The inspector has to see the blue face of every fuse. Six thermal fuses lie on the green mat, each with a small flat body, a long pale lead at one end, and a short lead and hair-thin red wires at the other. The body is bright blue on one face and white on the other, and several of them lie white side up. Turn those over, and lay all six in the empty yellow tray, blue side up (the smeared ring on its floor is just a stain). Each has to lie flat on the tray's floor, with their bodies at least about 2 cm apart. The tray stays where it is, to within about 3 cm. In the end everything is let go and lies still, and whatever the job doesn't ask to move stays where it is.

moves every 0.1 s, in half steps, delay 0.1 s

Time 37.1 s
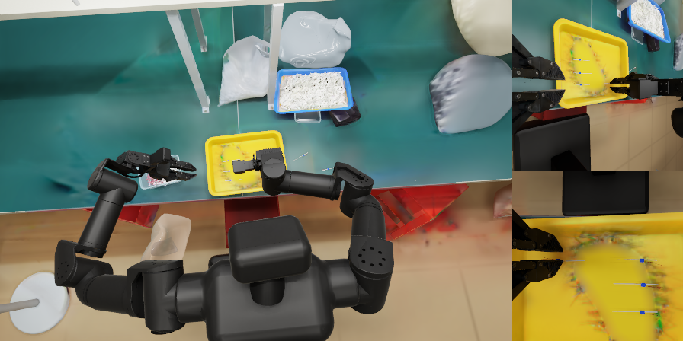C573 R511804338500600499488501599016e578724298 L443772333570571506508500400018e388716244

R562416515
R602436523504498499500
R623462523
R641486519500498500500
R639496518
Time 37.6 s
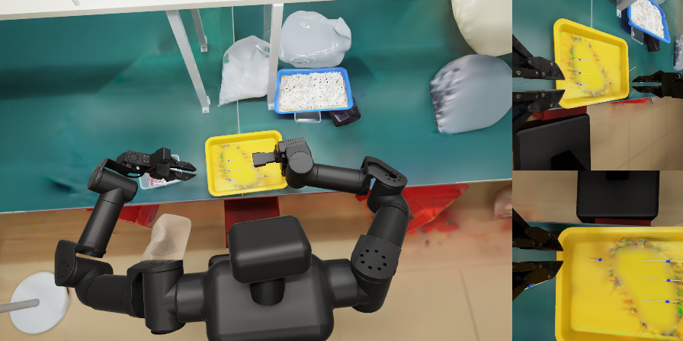C573 R533790342500600500485500599018e597714297 L443772333570571506508500400018e388716244

R641508517501500498500
R639514516501498498500
R636524515
R635528517501500496500
R606532510
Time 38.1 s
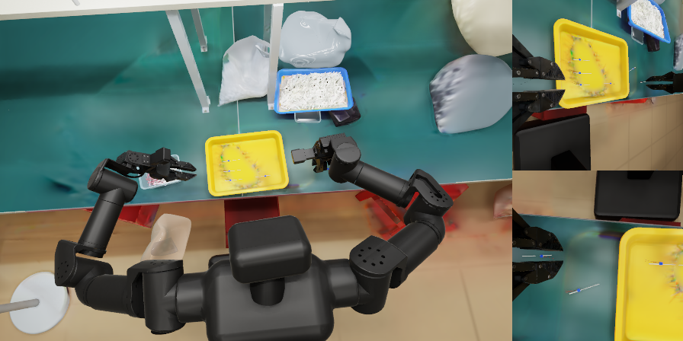C573 R565793346498600500482499598018e618708283 L443772333570571506508500400018e388716244

R580532506
R544528501
R529524501
R515514500
R509506499
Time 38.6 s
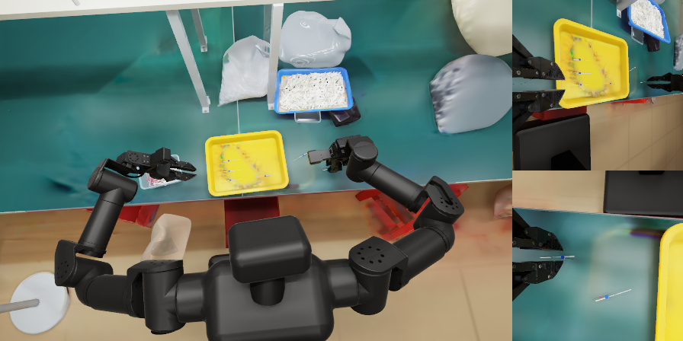C573 R578800348499600501483499598018e623706279 L443772333570571506508500400018e388716244

R505502497
R505502497
R505502497
hold
hold
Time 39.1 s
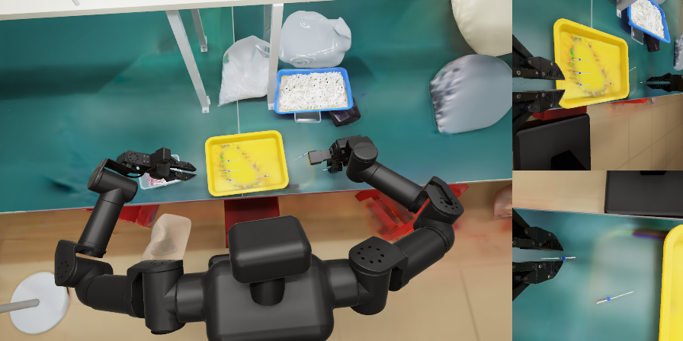C573 R579800347500600500482500598018e623706279 L443772333570571506508500400018e388716244

hold
hold
R496514499
R490530499500498500500
R493534496
R499528496
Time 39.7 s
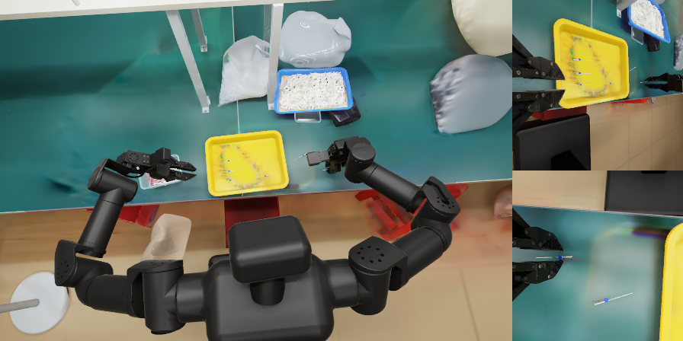C573 R578804347500600501481499598018e621707279 L443772333570571506508500400018e388716244

R503520499
R500516500
R500510500
R501506498
R503504499500500500488
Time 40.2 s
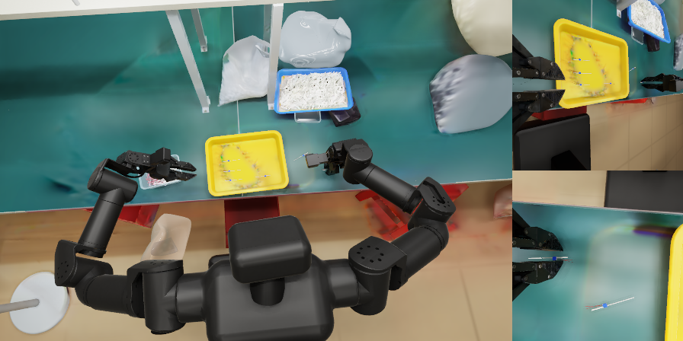C573 R577808347500600500481500598018e620709279 L443772333570571506508500400018e388716244

R503504499500500500488
R501504496498500499492
R502504494
R502504494
R501504496
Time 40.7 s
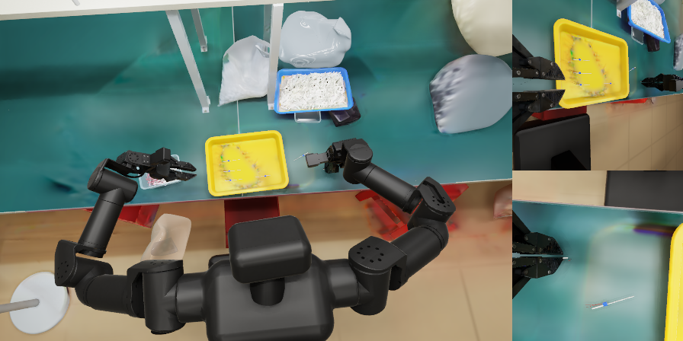C573 R577808348500600501481499598006e620709280 L443772333570571506508500400018e388716244

R501504496
R501484496500500500507
R499464496
R478434504
R455416511502504501500
R416430514
R386452515
